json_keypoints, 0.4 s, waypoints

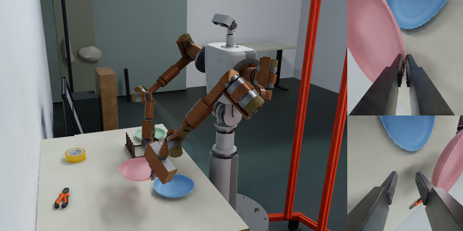R 436 110 142, 19 46 -87, 35 79 50, 26. L 480 340 145, 14 -49 -86, -27 82 -51, 3. Camera 854 1612 906, -32 -88 -34, -94 35 0
{"right": {"points": [412.2, 54.3, 245.8, 427.6, 91.5, 130.5, 443.4, 127.7, 153.4]}, "left": {"points": [463.2, 397.9, 248.4, 476.9, 349.2, 139.0, 483.3, 330.2, 150.7]}}

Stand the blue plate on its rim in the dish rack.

{"right": {"points": [315.0, 61.2, 187.0, 325.3, 99.3, 71.4, 337.1, 137.6, 94.3]}, "left": {"points": [460.8, 516.8, 334.9, 475.4, 469.2, 225.3, 480.7, 452.5, 235.0]}}
